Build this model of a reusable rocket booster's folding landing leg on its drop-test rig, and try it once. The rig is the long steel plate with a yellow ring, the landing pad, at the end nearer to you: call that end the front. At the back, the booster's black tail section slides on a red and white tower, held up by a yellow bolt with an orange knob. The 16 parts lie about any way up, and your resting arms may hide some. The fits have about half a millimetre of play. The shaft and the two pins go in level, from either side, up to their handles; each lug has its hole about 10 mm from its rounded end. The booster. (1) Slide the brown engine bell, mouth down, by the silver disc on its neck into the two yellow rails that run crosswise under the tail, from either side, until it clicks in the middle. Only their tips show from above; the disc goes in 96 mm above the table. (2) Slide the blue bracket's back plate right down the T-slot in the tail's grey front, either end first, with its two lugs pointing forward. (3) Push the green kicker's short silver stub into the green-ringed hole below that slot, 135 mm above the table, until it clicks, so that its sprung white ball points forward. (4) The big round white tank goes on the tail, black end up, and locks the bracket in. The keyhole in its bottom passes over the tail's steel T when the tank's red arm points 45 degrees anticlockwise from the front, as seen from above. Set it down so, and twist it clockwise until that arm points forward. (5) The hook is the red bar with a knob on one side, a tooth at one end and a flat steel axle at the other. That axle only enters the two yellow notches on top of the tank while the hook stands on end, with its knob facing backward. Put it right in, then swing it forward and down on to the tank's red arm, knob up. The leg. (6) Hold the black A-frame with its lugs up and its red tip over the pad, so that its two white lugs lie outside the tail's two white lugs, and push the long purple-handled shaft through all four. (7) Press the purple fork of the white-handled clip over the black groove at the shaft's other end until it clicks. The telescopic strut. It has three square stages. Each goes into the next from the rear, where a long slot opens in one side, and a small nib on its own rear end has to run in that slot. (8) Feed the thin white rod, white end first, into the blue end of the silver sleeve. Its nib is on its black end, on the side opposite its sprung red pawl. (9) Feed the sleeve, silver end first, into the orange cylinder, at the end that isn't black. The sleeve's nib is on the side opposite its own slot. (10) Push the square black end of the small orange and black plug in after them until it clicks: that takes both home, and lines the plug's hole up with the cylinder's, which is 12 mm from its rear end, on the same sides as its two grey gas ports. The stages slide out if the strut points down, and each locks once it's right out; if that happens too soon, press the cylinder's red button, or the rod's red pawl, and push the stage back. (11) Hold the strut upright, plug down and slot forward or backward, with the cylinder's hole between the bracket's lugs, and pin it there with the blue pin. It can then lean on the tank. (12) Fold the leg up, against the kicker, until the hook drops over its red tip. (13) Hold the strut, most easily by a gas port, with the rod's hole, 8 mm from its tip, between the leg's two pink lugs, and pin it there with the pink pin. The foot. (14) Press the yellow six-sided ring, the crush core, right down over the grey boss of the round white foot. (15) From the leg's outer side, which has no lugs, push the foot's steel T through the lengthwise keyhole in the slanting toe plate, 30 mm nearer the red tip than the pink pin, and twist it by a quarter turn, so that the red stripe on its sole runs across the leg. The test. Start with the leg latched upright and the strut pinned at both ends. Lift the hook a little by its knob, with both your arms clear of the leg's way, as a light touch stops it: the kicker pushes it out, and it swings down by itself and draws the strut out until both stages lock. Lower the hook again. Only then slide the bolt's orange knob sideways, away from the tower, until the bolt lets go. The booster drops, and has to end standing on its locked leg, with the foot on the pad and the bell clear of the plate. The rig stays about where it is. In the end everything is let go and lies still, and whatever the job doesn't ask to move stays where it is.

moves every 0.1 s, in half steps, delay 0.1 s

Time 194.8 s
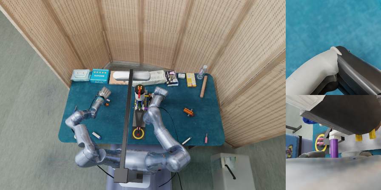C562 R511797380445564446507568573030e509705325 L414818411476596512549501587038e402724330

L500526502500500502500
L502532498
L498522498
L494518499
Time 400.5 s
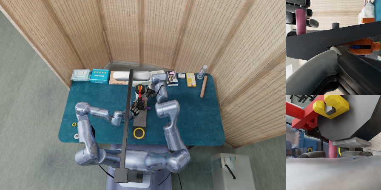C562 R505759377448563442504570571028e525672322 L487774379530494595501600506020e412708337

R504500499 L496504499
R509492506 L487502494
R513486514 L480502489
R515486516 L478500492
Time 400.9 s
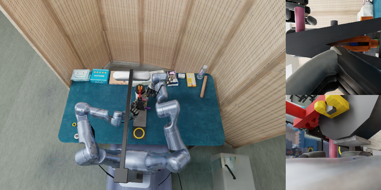C562 R506758378448563442504570571028e525672322 L485774378530495595500600505020e411709336

R512490510 L483500493
R509492506 L485500495
R509494506 L486500492
R509494506 L487500494
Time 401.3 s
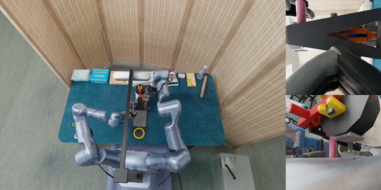C562 R508756381448563442505570571028e527673324 L482774377530495595500600505020e408709335

R510492508 L487500494
R507494505 L491500495
R502498502 L495500497
hold
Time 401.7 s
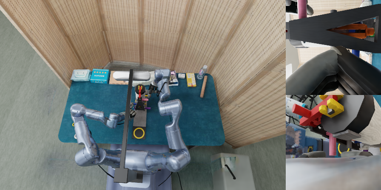C562 R509755382448563442505570571028e528675325 L480775375530495595500600505020e405708334

hold
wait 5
L476498490499502504500
L449498478498504511500
L436504481499506516500
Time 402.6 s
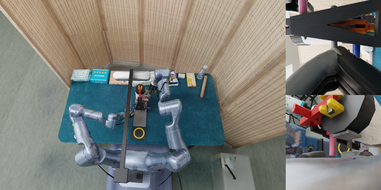C562 R509755382448563442505570571028e528675325 L476774375531496595498600505020e403707333

L433508489498508521500
L436508493497508519500
L437508497497508517508
L432512496497506519508
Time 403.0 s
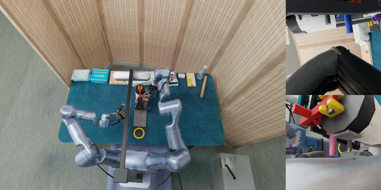C562 R509755382448563442505570571028e528675325 L462775373537502593484599505021e395700328

L431512500500506520506
L434514495498508521508
L430516494497506519508
L432516494497504519506
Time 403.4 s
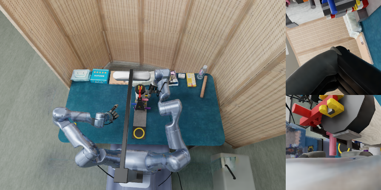C562 R509755382448563442505570571028e528675325 L448778372541509591469595505027e390695323

L434520491497504519508
L433520489497506519508
L431520488497506519506
L434522485497506519508
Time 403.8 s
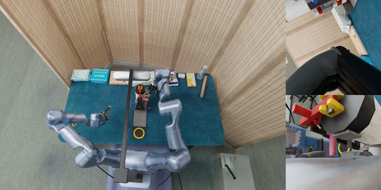C562 R509755382448563442505570571028e528675325 L434781370544516589456590505032e386692318

L436524483497506519508
L436524481497506519506
L435526479497506519509
L437530475497506519508
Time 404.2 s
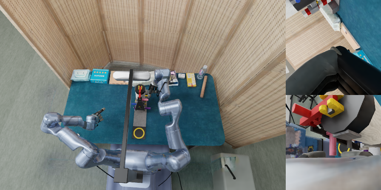C562 R509755382448563442505570571028e528675325 L419786367546524586443582507039e382691313

L438530472497506519506
L442534468495506519508
L443536465495506519508
L443534465495506519506
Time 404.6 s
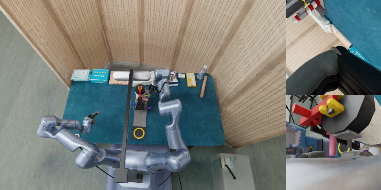C562 R509755382448563442505570571028e528675325 L407792361546532583433573510045e379694309

L444534461496506521509
L448534456498506523508
L449536454496506521506
L452534447494506521500
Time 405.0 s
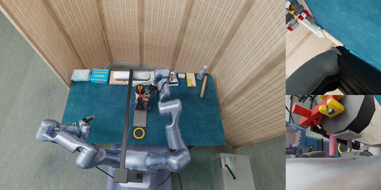C562 R509755382448563442505570571028e528675325 L397798355545539580424563513050e376699307

L454530447496508525500
L458528446496506523500
L459526442496506523500
L459520440497510527500
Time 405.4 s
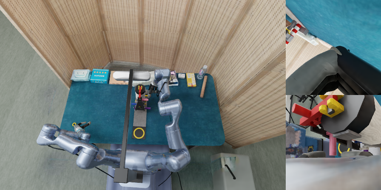C562 R509755382448563442505570571028e528675325 L389803345543547577415550516050e374708303

L467516449496506523500
L469512449494506525500
L466506445495512531500
L453520441496510533500
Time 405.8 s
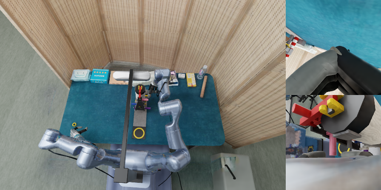C562 R509755382448563442505570571029e528675325 L381806334538557573408531523050e374718299

L448532448496510533500
L466524469496508523500
L463528476497506519500
L462536478499508518500
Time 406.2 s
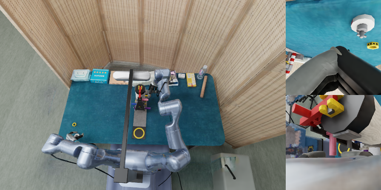C562 R509755382448563442505570571029e528675325 L374810327532564570405517527050e375726295

L459538473498506521500
L471526483498504514500
L476520488498504511500
L478518488499504508500
